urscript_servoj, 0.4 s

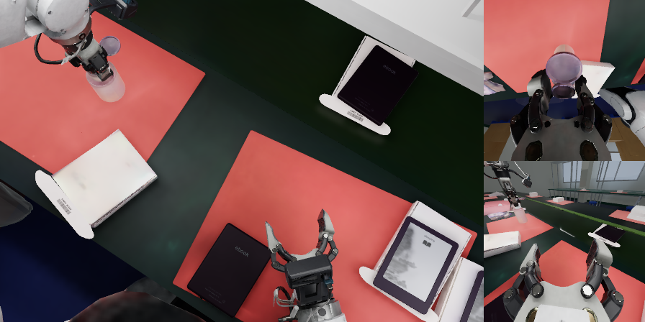R joints -104 -74 70 -108 -88 -21 -11, 362 -15 176, 71 70 5, 70 -71 0, 94. L joints -38 -31 61 -85 -22 -2 -57, 410 451 175, 1 0 -100, -20 -98 0, 43. Camera 208 -2 1017, 22 14 -97, 53 -85 0
servoj([-1.8220, -1.2873, 1.2301, -1.8882, -1.5325, -0.3740, -0.1892]) # right
rq_move(56) # right
servoj([-0.6577, -0.5425, 1.0608, -1.4762, -0.3914, -0.0301, -0.9944]) # left
rq_move(164) # left

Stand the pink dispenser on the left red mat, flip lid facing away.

rq_move(55) # right
servoj([-0.6039, -0.4529, 1.0640, -1.3612, -0.3667, -0.1094, -0.9898]) # left
rq_move(177) # left
